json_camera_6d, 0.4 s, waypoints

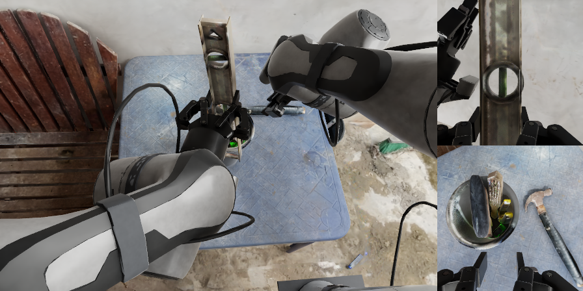R 135 -107 820, -35 26 90, 43 -81 40, 39. L 10 -99 610, 26 -78 57, -96 -17 21, 48. Camera 1005, 5 -42 -91
{"right": {"position": [0.135, -0.107, 0.820], "rotation": [-0.834, -0.524, -0.171, 0.426, -0.810, 0.402], "gripper": 0.039}, "left": {"position": [0.010, -0.099, 0.610], "rotation": [0.071, 0.600, 0.797, -0.962, -0.169, 0.213], "gripper": 0.048}}

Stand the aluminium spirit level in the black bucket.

{"right": {"position": [0.135, -0.107, 0.820], "rotation": [-0.834, -0.524, -0.171, 0.427, -0.810, 0.402], "gripper": 0.038}, "left": {"position": [0.008, -0.120, 0.611], "rotation": [-0.026, 0.515, 0.857, -0.941, -0.302, 0.153], "gripper": 0.007}}
